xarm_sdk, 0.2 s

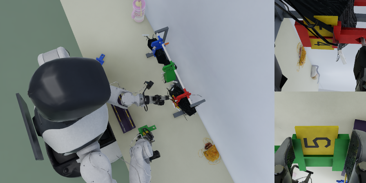R 264 -211 116, 28 25 -93, -96 4 -28, 61. L 470 -59 142, 93 -34 -15, 13 -6 99, 82. Camera 193 -221 1330, 11 23 -97, 92 -40 1
right.set_servo_cartesian([264.4, -210.7, 115.8, -163.2, 14.5, -88.1])
right.set_gripper_position(430)
left.set_servo_cartesian([469.8, -58.7, 142.0, 98.4, -0.6, 69.9])
left.set_gripper_position(577)

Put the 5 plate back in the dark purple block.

right.set_servo_cartesian([265.4, -210.5, 117.8, -158.9, 6.8, -65.2])
right.set_gripper_position(137)
left.set_servo_cartesian([455.1, -52.3, 144.8, 99.6, -4.9, 65.4])
left.set_gripper_position(576)
